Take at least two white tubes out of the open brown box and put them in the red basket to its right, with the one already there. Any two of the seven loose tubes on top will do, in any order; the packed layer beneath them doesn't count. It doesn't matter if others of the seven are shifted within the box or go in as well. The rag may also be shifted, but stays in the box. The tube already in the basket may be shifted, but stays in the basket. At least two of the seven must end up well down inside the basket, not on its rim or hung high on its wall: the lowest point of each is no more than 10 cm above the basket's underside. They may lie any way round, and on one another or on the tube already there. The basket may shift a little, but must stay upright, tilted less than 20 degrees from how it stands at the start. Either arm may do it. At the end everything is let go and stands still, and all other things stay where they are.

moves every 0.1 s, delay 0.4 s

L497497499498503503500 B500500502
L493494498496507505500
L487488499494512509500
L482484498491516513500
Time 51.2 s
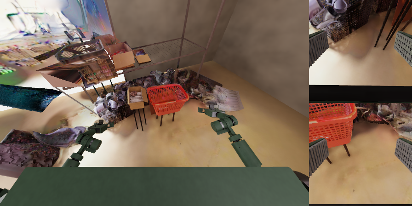C549 R606684391501565576600500499087e613642250 L398705369499569572600502499087e391646231 E500548

L479480498489519516500
L476478498488521518500
L475476498488522518500
L475476498488522518500
L474476498488522518500
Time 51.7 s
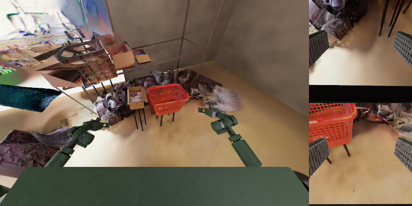C549 R606684391501565576600500499086e613642250 L392700367501578562596516477087e376641240 E500548

L474476499488522518500
L477478499489519516500
L480480499491517514500
L486486500493513510500
L490490500495508507500
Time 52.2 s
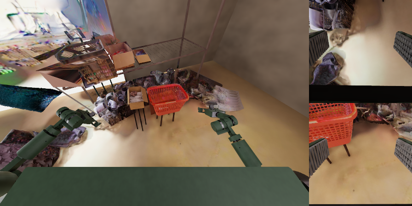C549 R606684391501565576600500499086e613642250 L379689365495591542568534435087e355626260 E500548

L495495500498504503500
hold
hold
hold
hold
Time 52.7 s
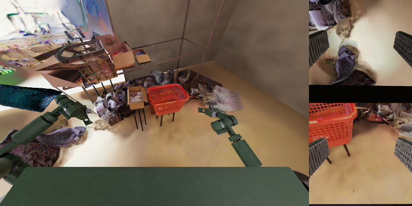C549 R606684391501565576600500499086e613642250 L371681364485594531542535416087e351615272 E500548

B504498495
B509496490
B513493485
B517492484
B518491481
B518491481
B518491480
B517491480
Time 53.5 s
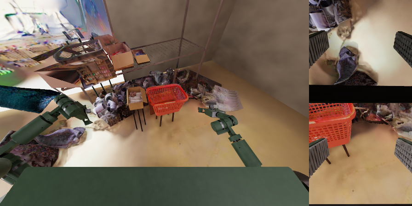C549 R601679393501565576600500498086e607637253 L366676368486594531541535416087e344610276 E500548

B517491480
B517491480
B518491480
B518491481
B518491481
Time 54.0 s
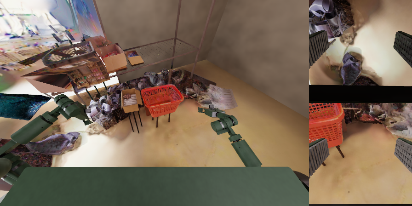C548 R607681395501565576600500498086e613639254 L372678369486594531541535416087e350612277 E500548

B518491480
B518491480
B517491480
B517491480
B517491481
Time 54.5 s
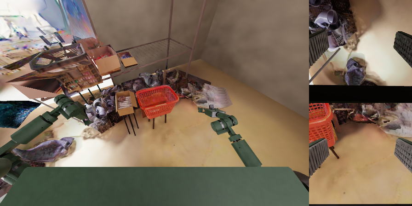C548 R605682400501565576600500498086e611640259 L369679374486594531541535416087e348612282 E500548

B518491480
B518491480
B518491480
B518491480
B518491481
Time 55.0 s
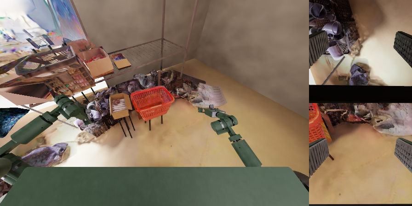C548 R606680396501565576600500498086e612638255 L371677370486594531541535416087e349611278 E500548

B518491481
B518492481
B518492480
B517492480
B517491480
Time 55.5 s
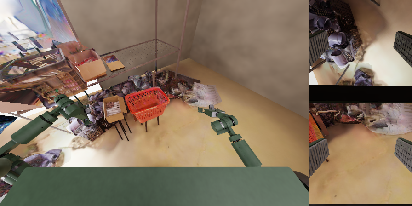C548 R606679395501565576600500498086e612637254 L371676370486594531541535416087e349610278 E500548

B517491480
B518491480
B518491480
B518491480
B518491481
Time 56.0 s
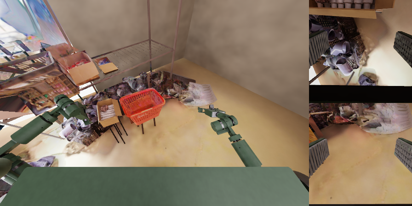C549 R608680395501565576600500498086e614638254 L373677369486594531541535416087e351611277 E500548

B518491481
B513494486
B509496491
B505498495
hold
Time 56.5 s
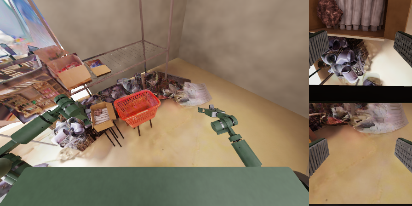C549 R606681397501565576600500499086e613639257 L371677370485594531542535416087e350611277 E500548

hold
hold
hold
L496508504500500500489
L493516508500500500489
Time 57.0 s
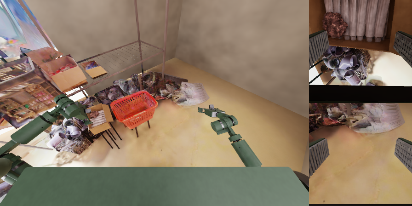C548 R604682392502565576600500498086e609640251 L369679367486594532541535416087e347613275 E500548

L488527511500500501472
L483536515500500501483
L482538515499500500471
L483537515499500500485
L487529513500500500480
L490521509500500500494
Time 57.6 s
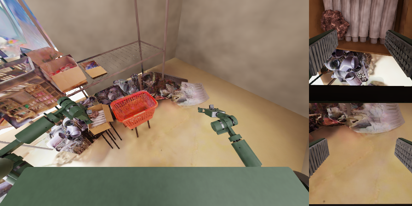C548 R604682392502565576600500498086e609640251 L364688372485594532541535416060e348614276 E500548

L495510504
L499502501
hold
hold
L501507499
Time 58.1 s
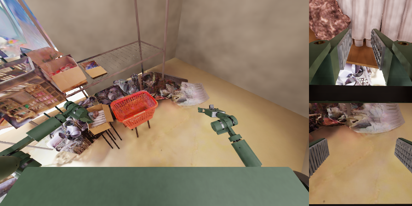C548 R604682392502565576600500498086e609640251 L357703378485594531540535415028e352615278 E500548

L502514498
L502514497
L502511497
L503506495
L503502493
L501504497500499500495
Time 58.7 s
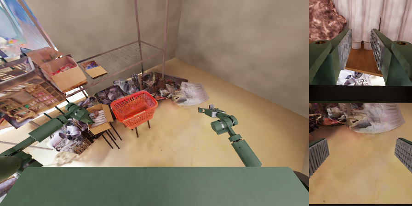C548 R604682392502565576600500498086e609640251 L358706378485594531540535415027e353616278 E500548

L499507501500499500495
L500504501500500500495
L500501500500500500495
L500500500500500500495
L500500500500500500495
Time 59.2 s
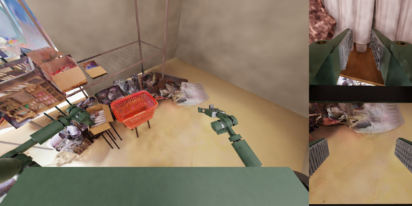C548 R604682392502565576600500498086e609640251 L359710376485594531541535416024e353618277 E500548

L501500498499497499495
L502500496499494499495
L504499494498493499495
L505499493498492499507
L505498495498492499500
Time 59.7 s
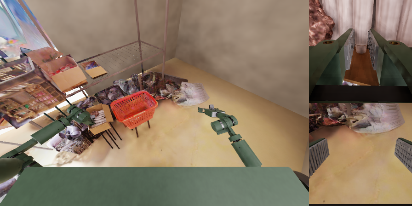C548 R604682392502565576600500498086e609640251 L359710376485594531541534416019e354618277 E500548

L505499495498493498500
L503499498500496499514
L501499500500499500513
L501500499500500500510
L500500500
